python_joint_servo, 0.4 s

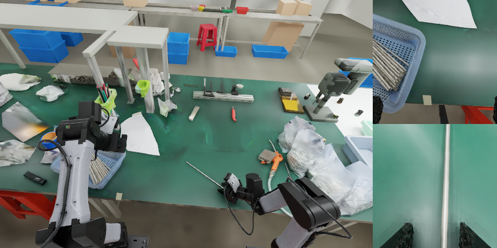R joints 19 101 20 40 -34 -25, 284 -119 13, 43 72 -55, 86 -51 0, 41. L joints 13 77 100 -84 5 11, 277 364 320, 48 3 -88, 2 -100 -2, 94. Camera -117 62 877, 70 3 -72, 8 -100 3
right.servo_j([0.325, 1.765, 0.347, 0.707, -0.591, -0.433])
right.gripper.move(0.041)
left.servo_j([0.233, 1.348, 1.738, -1.462, 0.092, 0.190])
left.gripper.move(0.094)

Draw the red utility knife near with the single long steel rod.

right.servo_j([0.336, 1.823, 0.370, 0.732, -0.532, -0.396])
right.gripper.move(0.040)
